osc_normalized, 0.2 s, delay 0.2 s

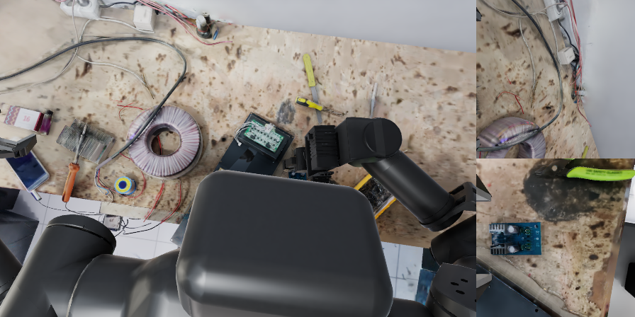R 270 -119 86, 0 0 -100, -18 98 0, 74. L 256 541 242, 70 -40 -59, -50 -87 0, 107. Camera 114 34 922, 18 3 -98, 14 -99 0

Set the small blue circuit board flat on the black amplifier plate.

[0.018, 0.003, -0.094, -0.001, -0.005, 0.000, -0.37, 0.000, 0.000, 0.000, 0.000, 0.000, 0.000, -1.00]
